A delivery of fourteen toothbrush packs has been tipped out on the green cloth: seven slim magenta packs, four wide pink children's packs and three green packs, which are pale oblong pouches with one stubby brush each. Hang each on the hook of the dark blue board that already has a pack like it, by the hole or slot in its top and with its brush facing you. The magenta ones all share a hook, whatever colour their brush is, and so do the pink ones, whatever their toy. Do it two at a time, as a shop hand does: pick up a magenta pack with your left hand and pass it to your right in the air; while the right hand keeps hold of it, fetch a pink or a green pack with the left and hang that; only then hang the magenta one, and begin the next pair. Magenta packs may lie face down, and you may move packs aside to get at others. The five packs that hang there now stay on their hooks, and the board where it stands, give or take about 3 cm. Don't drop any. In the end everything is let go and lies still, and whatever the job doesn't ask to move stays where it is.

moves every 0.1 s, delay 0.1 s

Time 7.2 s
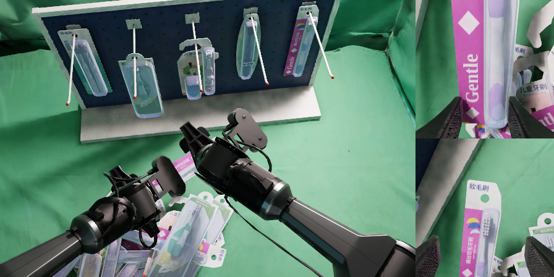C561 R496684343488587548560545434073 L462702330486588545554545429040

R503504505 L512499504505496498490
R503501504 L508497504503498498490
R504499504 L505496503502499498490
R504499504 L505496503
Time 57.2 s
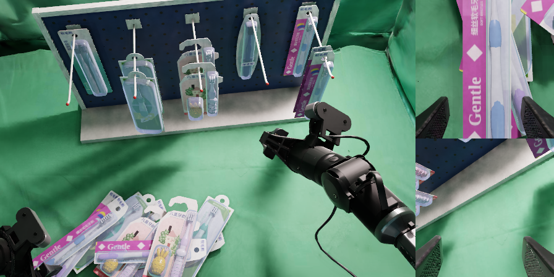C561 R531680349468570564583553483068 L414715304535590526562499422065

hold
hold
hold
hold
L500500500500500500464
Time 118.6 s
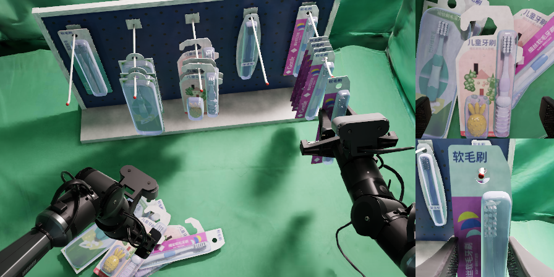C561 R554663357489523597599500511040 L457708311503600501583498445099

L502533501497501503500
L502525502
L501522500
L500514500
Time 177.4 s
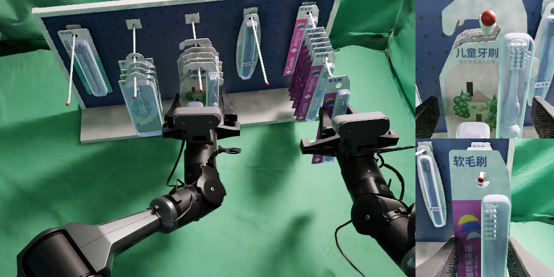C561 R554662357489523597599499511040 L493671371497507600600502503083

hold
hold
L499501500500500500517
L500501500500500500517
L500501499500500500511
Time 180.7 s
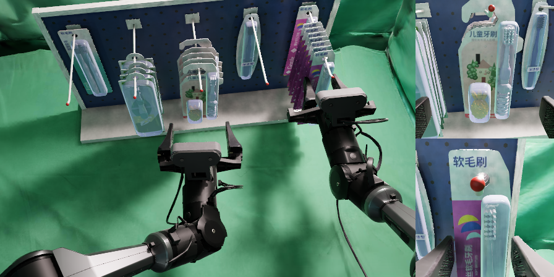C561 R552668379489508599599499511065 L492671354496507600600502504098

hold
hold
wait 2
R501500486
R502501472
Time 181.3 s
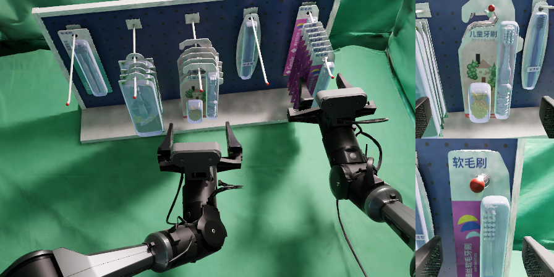C561 R552668379489508599599499511068 L492671354496507600600502504098

R501502459499500500520
R500501452500500500520
R497503450500500500522
R496505450500500500513
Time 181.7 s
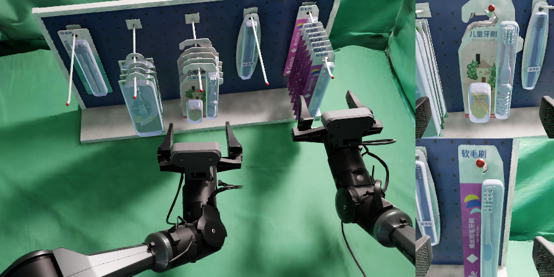C561 R553668365489509599599499511093 L492671354496507600600502504098

R496505459500500500506
R498504468
R499502481
R500500490
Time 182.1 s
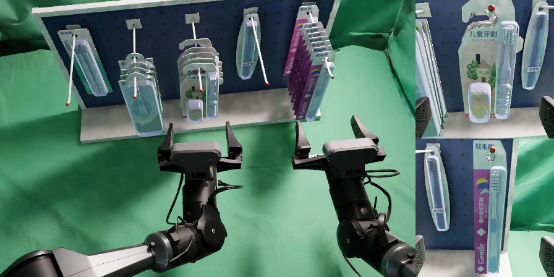C561 R552670354489508599599500511099 L492671354496507600600502504098

R500500494
R500500495
R500501496
R500501496
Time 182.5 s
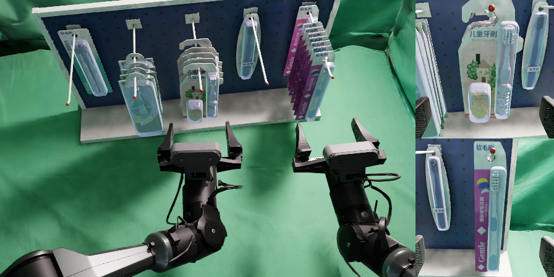C561 R552669353489508599599500511099 L492671354496507600600502504098

R500501497
R500500498
hold
hold
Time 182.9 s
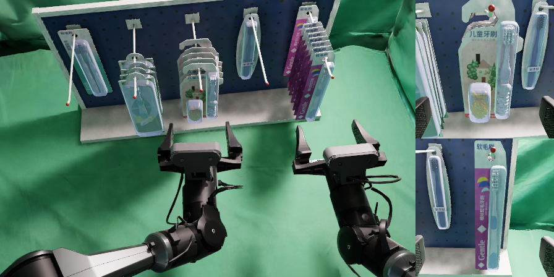C561 R552669353489508599599499511099 L492671354496507600600502504098

hold
hold
hold
hold
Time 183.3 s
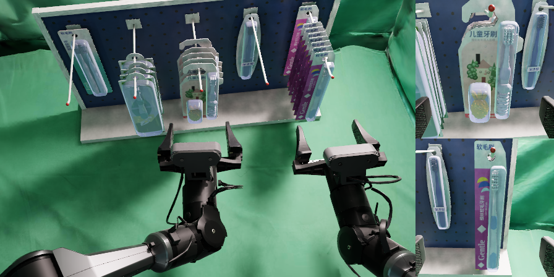C561 R552669353489508599599499511099 L492671354496507600600502504098

hold
hold
hold
hold
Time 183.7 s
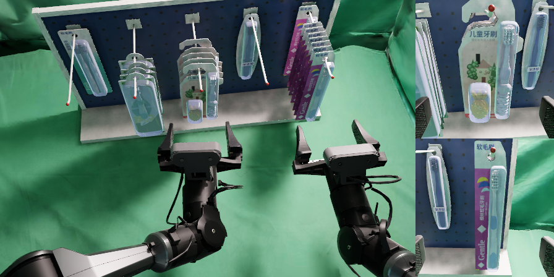C561 R552669353489508599599499511099 L492671354496507600600502504098

hold
hold
hold
hold
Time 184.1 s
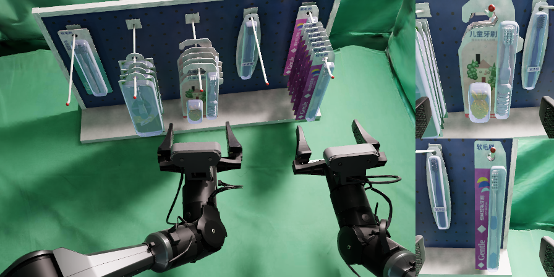C561 R552669353489508599599499511099 L492671354496507600600502504098

done
